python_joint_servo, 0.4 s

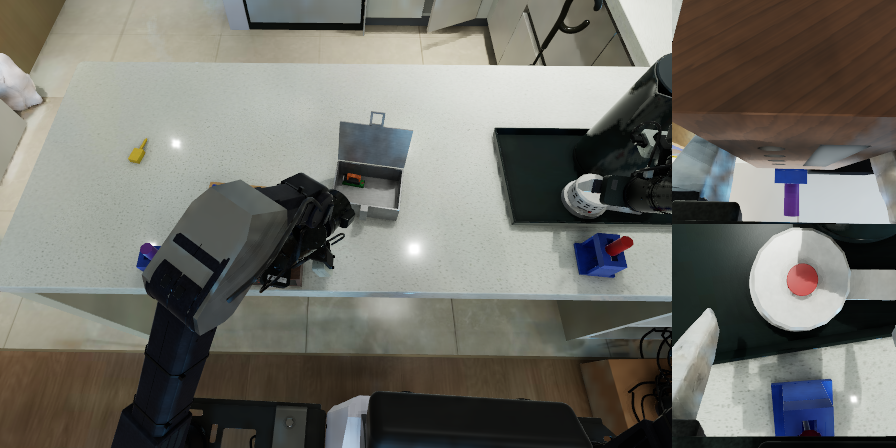R joints -13 115 -78 19 1 -4, 444 -414 98, 51 -8 -86, -13 -99 2, 94. L joints -33 128 -86 62 27 53, 298 209 27, 0 50 -87, -100 0 0, 62. Camera 72 74 691, 43 2 -90, 4 -100 0
right.servo_j([-0.220, 2.002, -1.354, 0.325, 0.021, -0.074])
right.gripper.move(0.094)
left.servo_j([-0.571, 2.240, -1.509, 1.083, 0.465, 0.923])
left.gripper.move(0.062)

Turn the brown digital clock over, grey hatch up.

right.servo_j([-0.225, 2.005, -1.367, 0.350, 0.022, -0.071])
right.gripper.move(0.095)
left.servo_j([-0.565, 2.236, -1.507, 1.085, 0.464, 0.922])
left.gripper.move(0.021)
